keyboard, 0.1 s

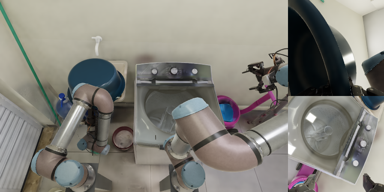R 559 632 515, -25 87 43, -42 -50 76, 88. L -363 998 577, 3 -77 63, 14 -62 -77, 30. Camera 1941, 2 84 54, 100 -3 0

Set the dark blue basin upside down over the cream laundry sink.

L> f8 s4 k2 e3 l2 z36
